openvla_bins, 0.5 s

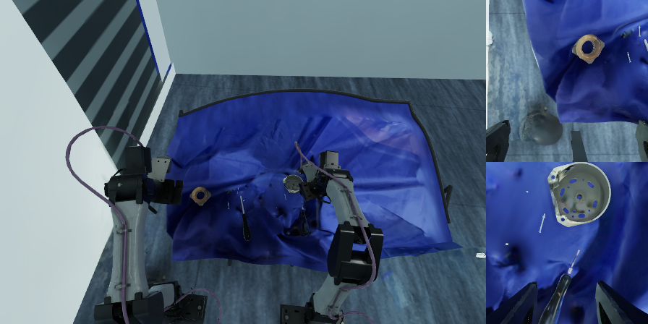R 243 110 996, -16 25 95, 93 -28 23, 41. L -239 88 795, 4 13 99, 99 9 -5, 90. Camera 1011, 2 -57 -82

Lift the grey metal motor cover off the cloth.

121 124 153 127 121 117 91 128 128 128 128 128 128 255
